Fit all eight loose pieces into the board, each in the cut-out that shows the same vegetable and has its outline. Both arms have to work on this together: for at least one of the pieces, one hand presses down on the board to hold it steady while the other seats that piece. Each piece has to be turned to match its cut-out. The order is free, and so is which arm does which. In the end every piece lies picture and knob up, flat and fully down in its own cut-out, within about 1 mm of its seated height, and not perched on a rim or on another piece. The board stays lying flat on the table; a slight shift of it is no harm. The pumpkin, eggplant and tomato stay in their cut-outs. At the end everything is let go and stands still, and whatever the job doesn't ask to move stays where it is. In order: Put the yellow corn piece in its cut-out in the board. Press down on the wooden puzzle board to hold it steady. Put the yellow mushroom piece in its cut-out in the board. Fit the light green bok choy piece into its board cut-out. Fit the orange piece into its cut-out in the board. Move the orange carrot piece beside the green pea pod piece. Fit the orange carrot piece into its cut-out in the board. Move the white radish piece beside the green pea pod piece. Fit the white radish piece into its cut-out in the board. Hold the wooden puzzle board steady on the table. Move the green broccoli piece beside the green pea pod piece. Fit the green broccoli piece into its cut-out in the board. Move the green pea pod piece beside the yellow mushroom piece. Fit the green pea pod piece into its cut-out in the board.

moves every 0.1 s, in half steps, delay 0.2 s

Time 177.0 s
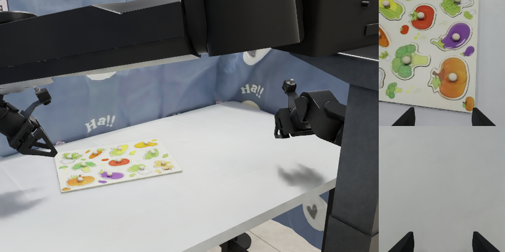C522 R565607508478571567595500531047e641598452 L424602473562572533548499412047e436524416

L500496503
L500496503
hold
hold
hold
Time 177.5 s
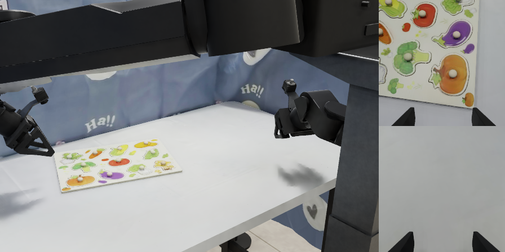C522 R565607508478571567595500531047e641598452 L423601472561571534548500412047e436523415

hold
hold
hold
hold
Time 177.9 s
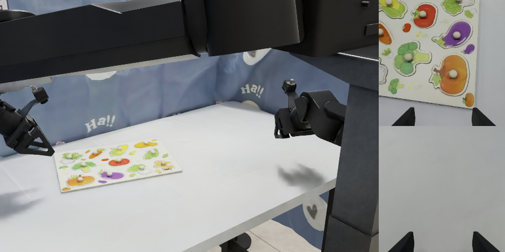C522 R565607508478571567595500531047e641598452 L423601472561571534548500412047e436523415

hold
hold
hold
hold
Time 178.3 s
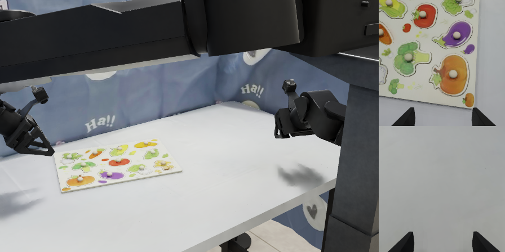C522 R565607508478571567595500531047e641598452 L423601472561571534548500412047e436523415

hold
hold
hold
hold
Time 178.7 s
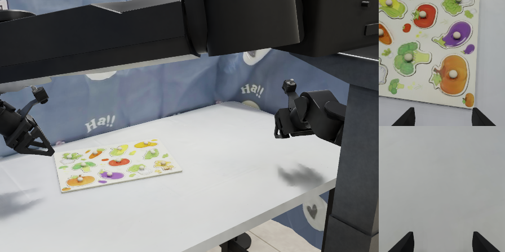C522 R565607508478571567595500531047e641598452 L423601472561571534548500412047e436523415

done
